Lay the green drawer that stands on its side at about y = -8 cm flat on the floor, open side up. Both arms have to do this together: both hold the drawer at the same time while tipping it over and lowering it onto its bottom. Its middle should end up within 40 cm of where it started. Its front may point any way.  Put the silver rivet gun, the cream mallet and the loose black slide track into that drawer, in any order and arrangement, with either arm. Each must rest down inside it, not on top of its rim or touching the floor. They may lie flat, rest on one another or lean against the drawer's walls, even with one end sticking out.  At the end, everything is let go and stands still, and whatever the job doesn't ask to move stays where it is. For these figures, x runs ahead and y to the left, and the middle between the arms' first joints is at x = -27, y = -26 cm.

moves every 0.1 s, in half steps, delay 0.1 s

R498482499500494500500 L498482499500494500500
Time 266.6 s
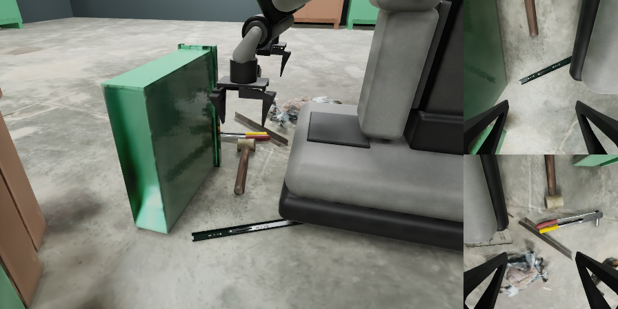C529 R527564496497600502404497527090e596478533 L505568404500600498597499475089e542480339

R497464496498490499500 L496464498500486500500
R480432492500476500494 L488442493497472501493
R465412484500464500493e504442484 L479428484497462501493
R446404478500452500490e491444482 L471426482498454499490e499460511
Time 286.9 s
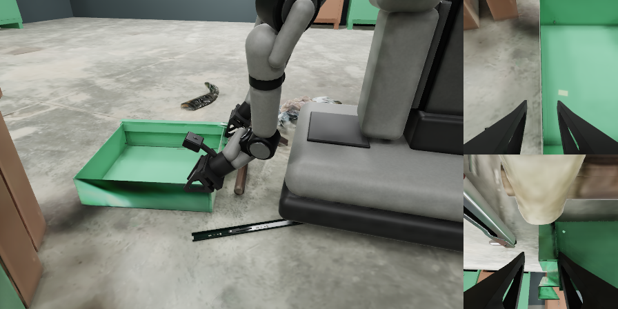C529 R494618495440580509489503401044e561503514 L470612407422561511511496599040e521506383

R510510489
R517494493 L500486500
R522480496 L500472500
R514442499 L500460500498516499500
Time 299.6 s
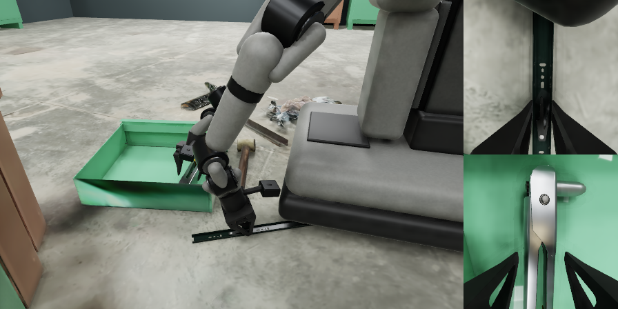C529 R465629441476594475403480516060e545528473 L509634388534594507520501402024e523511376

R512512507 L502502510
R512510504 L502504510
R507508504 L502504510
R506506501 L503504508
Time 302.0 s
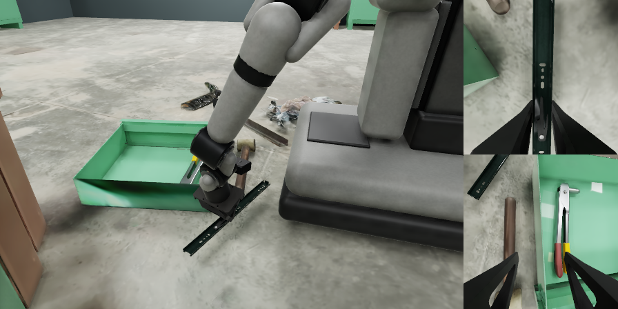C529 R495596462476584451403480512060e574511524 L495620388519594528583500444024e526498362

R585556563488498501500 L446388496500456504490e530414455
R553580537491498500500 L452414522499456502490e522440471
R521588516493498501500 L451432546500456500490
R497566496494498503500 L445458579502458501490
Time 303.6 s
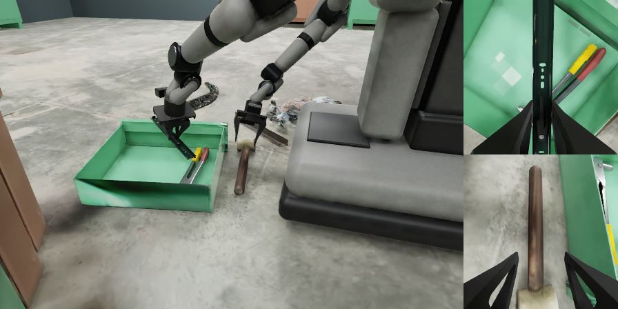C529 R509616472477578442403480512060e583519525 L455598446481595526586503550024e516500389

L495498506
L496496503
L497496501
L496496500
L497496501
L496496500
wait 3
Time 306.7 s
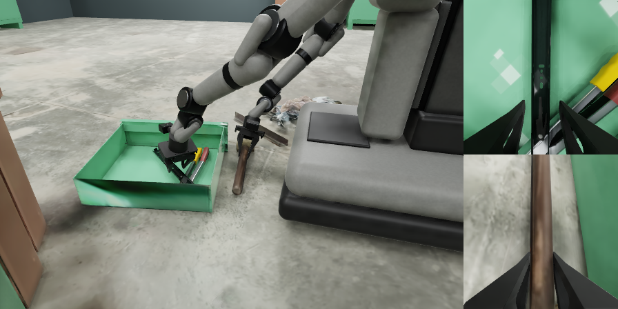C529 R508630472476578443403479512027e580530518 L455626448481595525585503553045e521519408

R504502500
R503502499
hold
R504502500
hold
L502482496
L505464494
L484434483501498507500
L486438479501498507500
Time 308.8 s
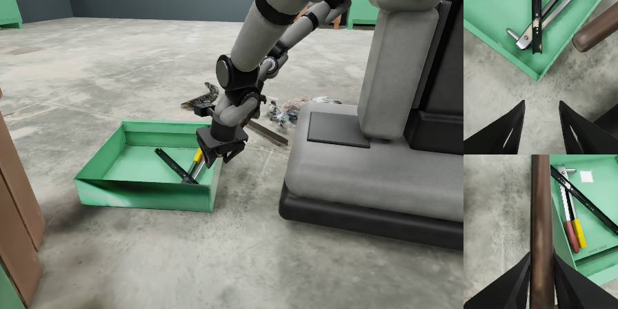C529 R504596472466582454409483537027e584508529 L491593401482595525585502553045e532479352

R381432469504536509490 L518476462
R375462463504536509490 L504486484
R378482465504536505490 L501494498
R378498465503534504490 L496498503
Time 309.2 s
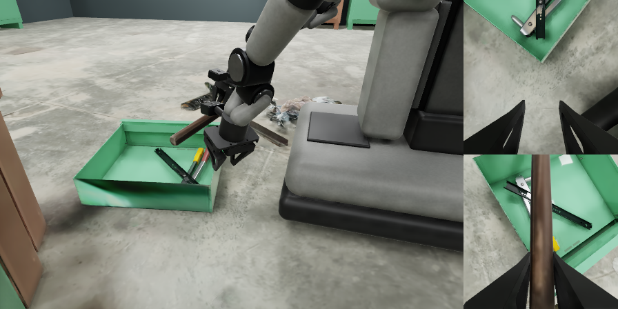C529 R483588468455583468422481560027e573513523 L494590394481595525584503553045e538474347

R382506458503530504490 L496498503
R394508460503524504490 L496498503
R403502465502520505490 L496498503
R425494474501512507490
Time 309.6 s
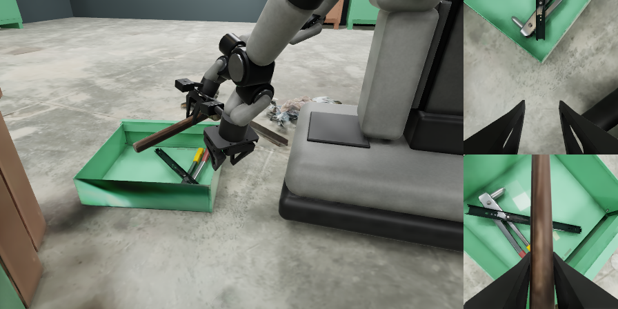C529 R464594463452585480436482575027e559523508 L494590394480595525585503553045e538474347

R442486481501508507490
R465484489502502505490
R475478496501500507490
R482476500503500508490
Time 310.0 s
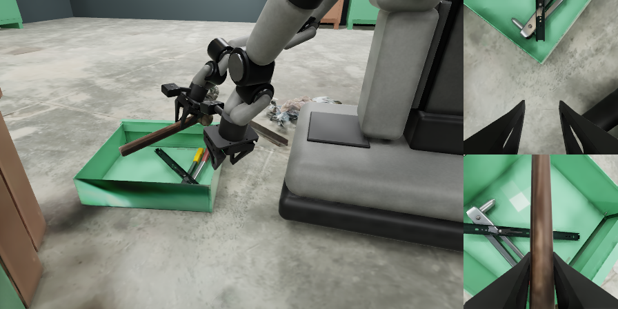C529 R457596461451585482440482578027e553525500 L494589394480595525585504553045e538474347

R482476500503500508490
R482478500502500505490
R482478500502500505490
R485478499502500505490
R490484502
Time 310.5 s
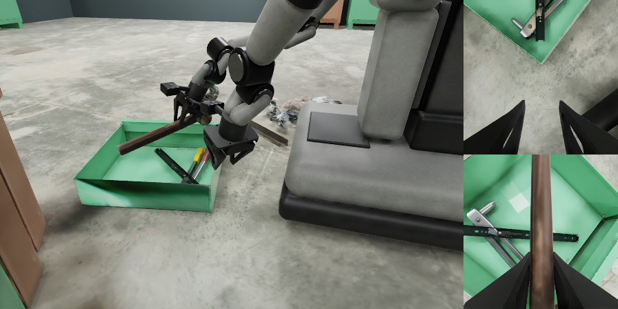C529 R456594461450585482440481578027e553525499 L494589394480595525585504553045e538474347

R495492502
R496496503
hold
hold
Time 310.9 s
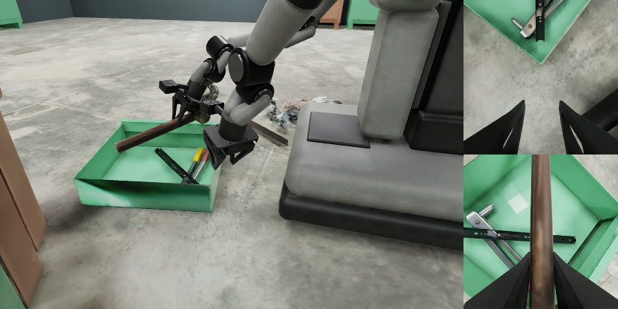C529 R455593461449584483440480578027e553525499 L494589394480595525585504553045e538474347

hold
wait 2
R500522500
R502544501
R505576498
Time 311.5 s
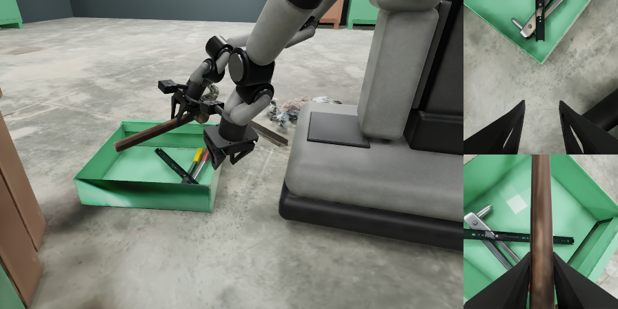C529 R454594461447583484441478577027e552525498 L494589394480595525585504553045e538474347

R510596494
R512604490
R509598487
R507576483
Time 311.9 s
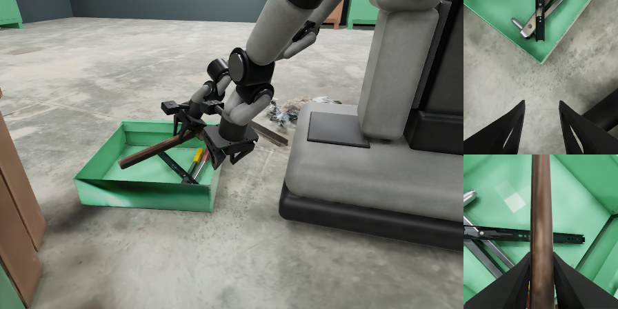C529 R454611463447584485442477578027e552529492 L494589394480595525585504553045e538474347

R507558483
R505538482
R507526483
R507520486
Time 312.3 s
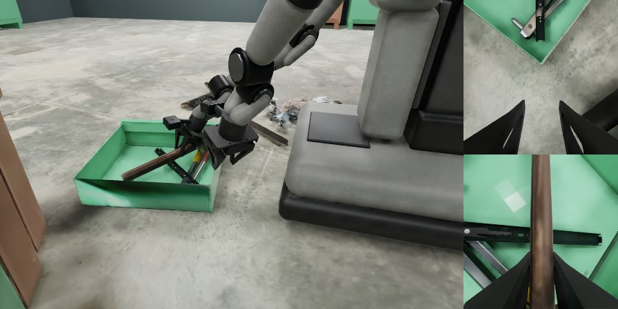C529 R454621463448584485442477578027e550531485 L494589394480595525585504553045e538474347

R507520490
R507514490496498498522
R507512490496498498522
R509510491496498498520
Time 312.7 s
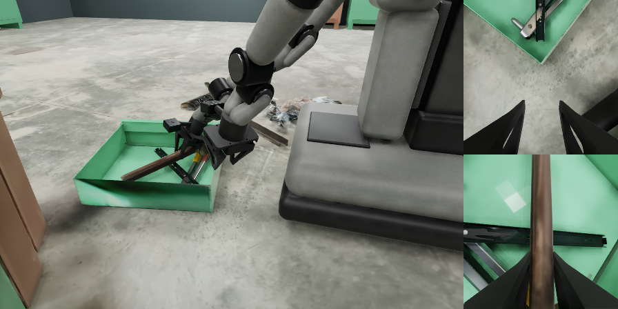C529 R454622462447583484441477578037e549532483 L494589394480595525585504553045e538474347

R511512492
R513514498
R513514498
R512512499
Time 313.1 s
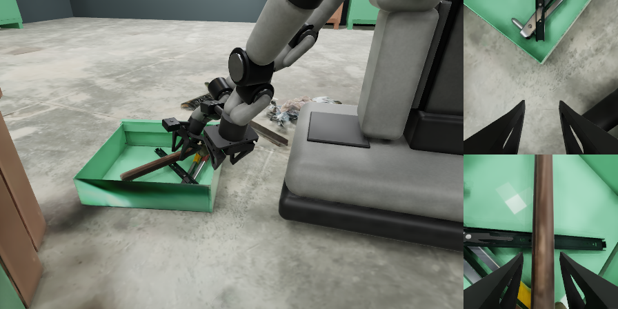C529 R453622461447583483441478578048e549532483 L494589394480595525585504553045e538474347

R509510500
R505506498
R503504499
hold
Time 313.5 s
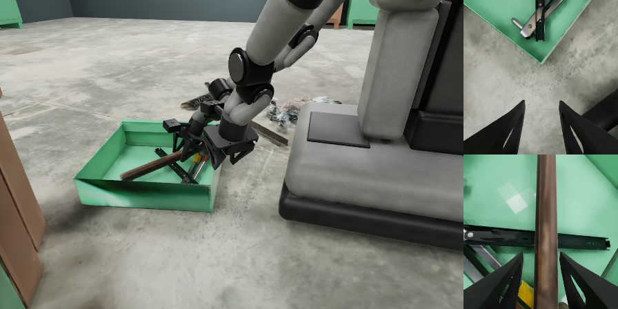C529 R454623461447583483441479578048e549532483 L494589394480595525585504553045e538474347

hold
hold
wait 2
R504482502
R506464501
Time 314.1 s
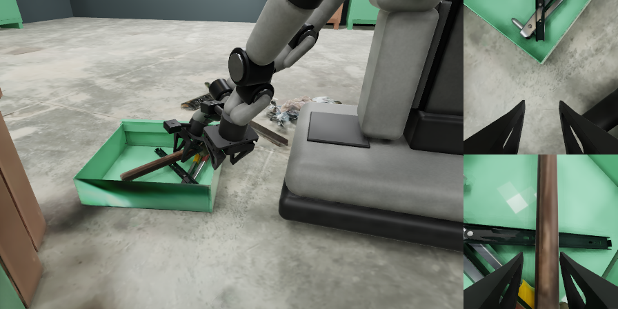C529 R455623460448584482440480578048e550532484 L494589394480595525585504553045e538474347

R512428511
R517400523
R527380530504500505500
R539378534505502503500
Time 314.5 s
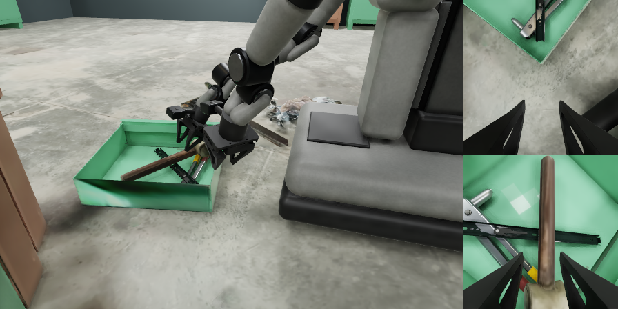C529 R459609459449583480440482578048e555531496 L494589394480595525585504553045e538474347

R540392532506502501500
R535402528
R527430521
R517450516
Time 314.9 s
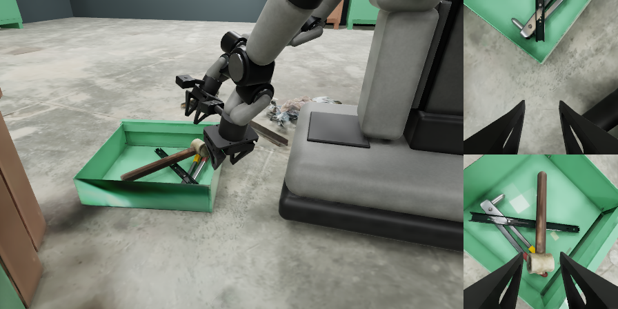C529 R467588462449584481440480577048e561525509 L494589394480595525585504553045e538474347

R507474513
R500486509
R497492505
R497492505
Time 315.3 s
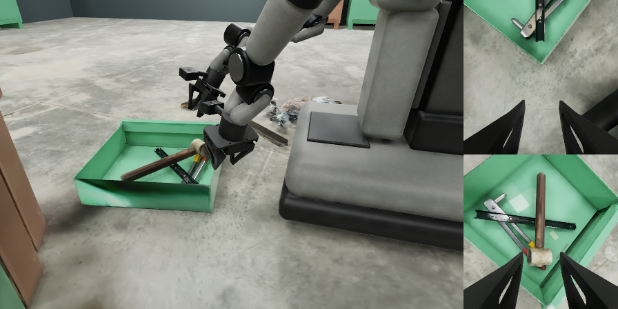C529 R469585464449584482440480577048e563524512 L494589394480595525585504553045e538474347

R495490504
R496492503
R496492503
R497494501
hold
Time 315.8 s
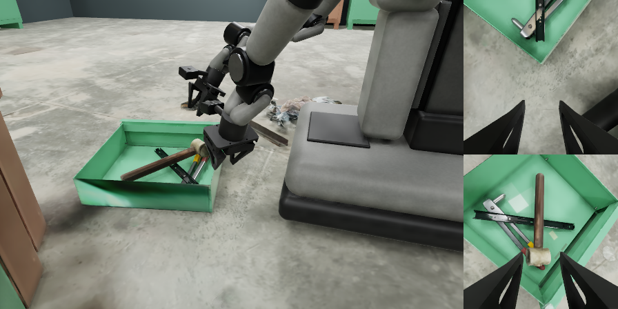C529 R469584464448584482440479577048e563523512 L494589394480595525585504553045e538474347

hold
hold
hold
hold
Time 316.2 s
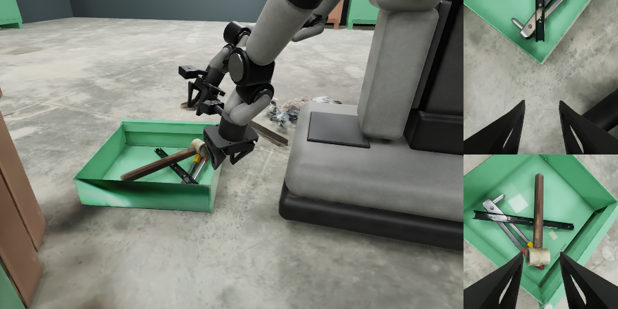C529 R469584464448584483440479577048e563523512 L494589394480595525585504553045e538474347

hold
hold
hold
hold
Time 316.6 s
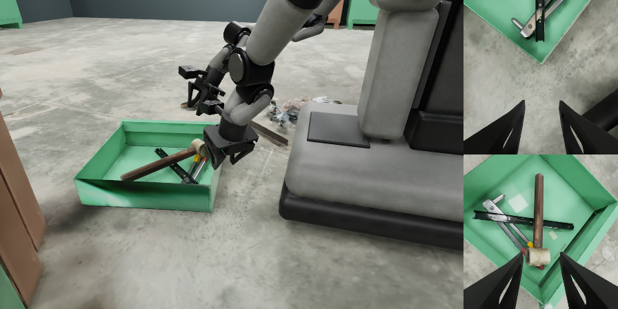C529 R469584464448584483440479577048e563523512 L494589394480595525585504553045e538474347

hold
hold
hold
hold
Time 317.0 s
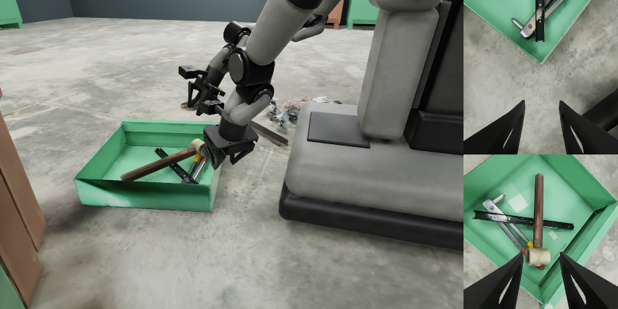C529 R469584464448584483440479577048e563523512 L494589394480595525585504553045e538474347

done
